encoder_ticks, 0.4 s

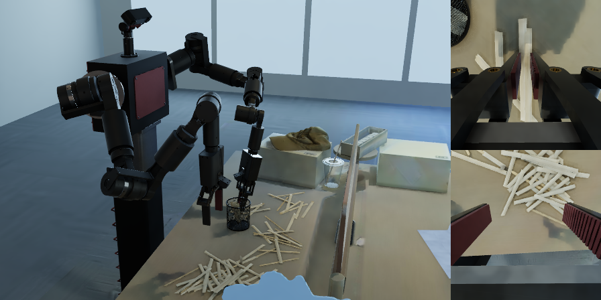R joints -69 60 127 -110 45 143 16, 446 -434 181, 0 2 -100, -1 -100 -2, 86. L joints 3 88 0 -55 -104 67 65, 398 -21 18, -15 -14 -98, -69 73 0, 12. Camera 943 -1675 885, -32 88 -34, 94 35 0
1261,2736,3489,795,2565,3670,2230,86,2077,3045,2051,1424,867,2810,2792,12

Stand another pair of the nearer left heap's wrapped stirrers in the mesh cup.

1261,2736,3489,795,2565,3670,2230,86,2026,3005,2013,1373,847,2839,2730,7
